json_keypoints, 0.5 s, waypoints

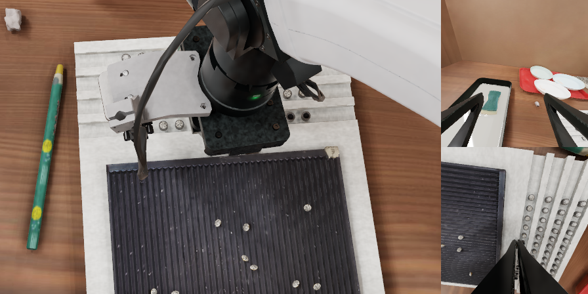R 262 -34 35, -5 13 -99, 97 23 -2, 5. L 243 265 178, 100 5 -9, 6 -99 11, 95. Camera 4 8 730, 33 -7 -94, 1 -100 7
{"right": {"points": [268.1, -49.4, 153.5, 250.5, -36.9, 34.8, 274.5, -31.3, 34.4]}, "left": {"points": [123.9, 259.5, 188.1, 246.5, 207.7, 184.3, 240.1, 322.2, 171.2]}}

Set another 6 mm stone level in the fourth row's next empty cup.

{"right": {"points": [273.0, -45.6, 155.6, 259.8, -32.1, 36.7, 279.9, -27.5, 36.7]}, "left": {"points": [123.9, 259.5, 188.0, 246.5, 207.7, 184.4, 240.1, 322.2, 171.3]}}
